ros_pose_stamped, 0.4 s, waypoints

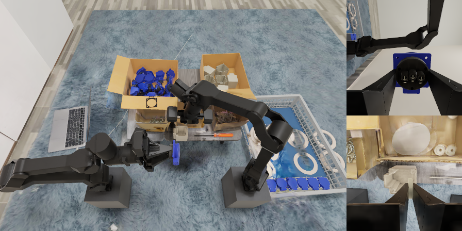R 231 -41 116, 13 14 -98, 1 -99 -14, 3. L 23 30 285, 4 -100 8, 0 8 100, 38. Camera -197 15 822, 55 0 -84, 0 -100 0
right_pose: {position: {x: 0.2306, y: -0.0412, z: 0.1156}, orientation: {x: -0.996, y: -0.002, z: -0.063, w: 0.070}}
right_gripper: {position: 0.0028}
left_pose: {position: {x: 0.0229, y: 0.0303, z: 0.2847}, orientation: {x: 0.678, y: 0.012, z: 0.014, w: 0.735}}
left_gripper: {position: 0.0384}

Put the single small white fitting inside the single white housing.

right_pose: {position: {x: 0.2250, y: -0.0358, z: 0.1120}, orientation: {x: -0.995, y: 0.000, z: -0.058, w: 0.081}}
right_gripper: {position: 0.0000}
left_pose: {position: {x: 0.0229, y: 0.0304, z: 0.2847}, orientation: {x: 0.678, y: 0.011, z: 0.014, w: 0.735}}
left_gripper: {position: 0.0307}
